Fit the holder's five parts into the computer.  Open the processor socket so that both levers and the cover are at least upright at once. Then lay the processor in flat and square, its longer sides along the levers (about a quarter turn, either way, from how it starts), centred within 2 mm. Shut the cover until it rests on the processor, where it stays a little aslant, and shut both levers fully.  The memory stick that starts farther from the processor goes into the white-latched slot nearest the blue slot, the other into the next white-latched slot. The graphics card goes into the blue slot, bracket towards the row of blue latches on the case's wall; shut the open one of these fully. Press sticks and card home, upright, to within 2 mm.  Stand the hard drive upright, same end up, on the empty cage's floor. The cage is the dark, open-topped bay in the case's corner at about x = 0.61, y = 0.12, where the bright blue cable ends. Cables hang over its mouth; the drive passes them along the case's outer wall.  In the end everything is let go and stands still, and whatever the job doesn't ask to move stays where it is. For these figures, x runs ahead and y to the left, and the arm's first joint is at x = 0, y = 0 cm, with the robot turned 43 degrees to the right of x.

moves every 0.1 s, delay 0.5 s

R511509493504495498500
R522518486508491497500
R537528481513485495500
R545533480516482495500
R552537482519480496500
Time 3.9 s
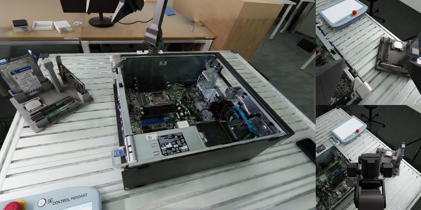C548 R465547369464567435412499548087

R555537486519479496500
R557537492520478497500
R556537496520478498500
R554536502520479500500
R551535507519480501500
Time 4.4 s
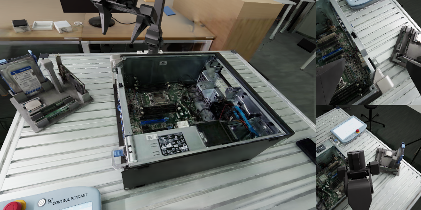C548 R481559362483581443404499528086

R541528509516483501500
R532521509513487501500
R515510505507493501500
R505503501502497501500
hold
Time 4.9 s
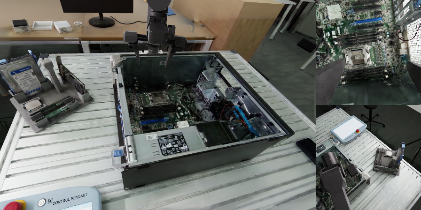C548 R509577360502596472401499490086

hold
hold
R504512506502500500460
R507523513504500501460
R509534521506500501460
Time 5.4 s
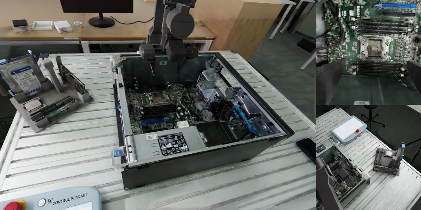C548 R519584363504599488403501475086

R509538524506500502460
R508539521506500502473
R505535515505500502487
R503531509504500501500
R503528507
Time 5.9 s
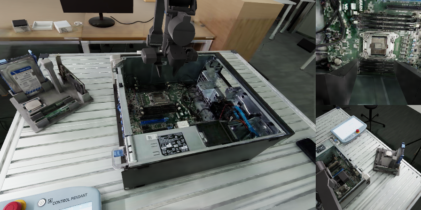C548 R521590367503600491403501474039

R502516504
R501505501
hold
hold
hold
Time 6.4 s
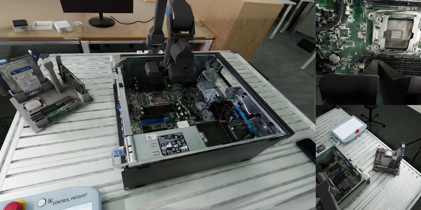C548 R524607375501600500403501474000

hold
R500510500
R499519500
R499517500
R499509500
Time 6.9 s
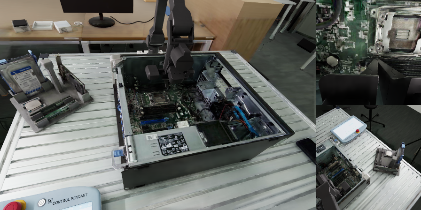C548 R524610375501600500403501474000

R497504499
R494502499
R494500499
R494500499
R496497499
R496494499
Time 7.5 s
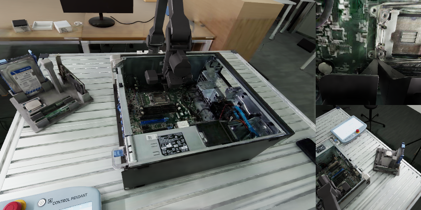C548 R524616375501600500403501475000

R495488499
R494485499
R491480498499501505500
R489478497498501509500
R484477496497500512500
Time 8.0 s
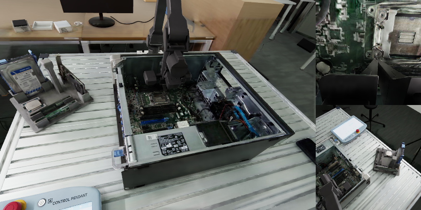C548 R523615375503600501403503474000

R480478495496500514500
R476483494497501514500
R476486494497501512500
R474492494498500507500
R474496494499500504500
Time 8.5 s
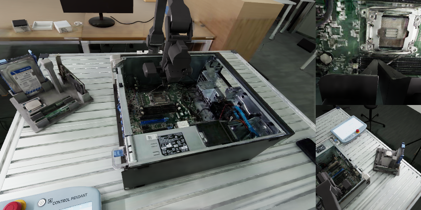C548 R520606374495600499404495474000

R480500494
R486501495
R496497497500497498500
R504493498500494496500
R512485494501485493500
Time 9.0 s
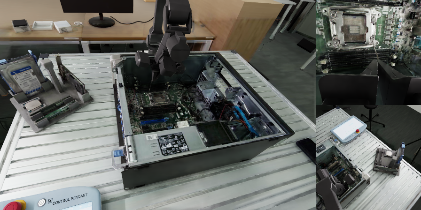C548 R506600371476597494406475475000

R514478490501477491500
R512479487502470493500
R509483487503467496500
R505490487503466499500
R503495487503466500500
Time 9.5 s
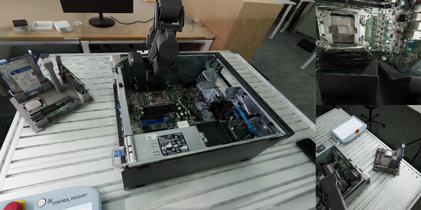C548 R504598369479598493407478470000

R502499484503466501500
R502501481502466502500
R501506480502466501500
R500510479503466501500
R498517485505467501500
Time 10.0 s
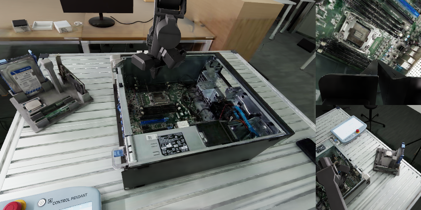C548 R508590363493599491434488426000

R497523491508468501500
R497526499510472500500
R496526503511475499500
R498515503506486499500
R500505501502496499500
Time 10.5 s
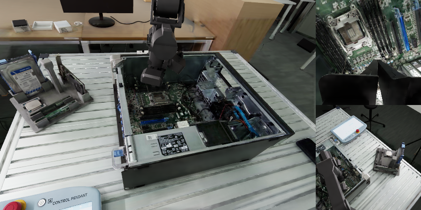C548 R508593353497600493487492401000

hold
hold
hold
hold
R501513500
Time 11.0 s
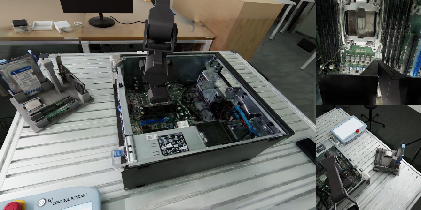C548 R507604353499600506526506404000

R500525500500499501500
R500529500
R500526500
R499517500
R500511500
R500505497
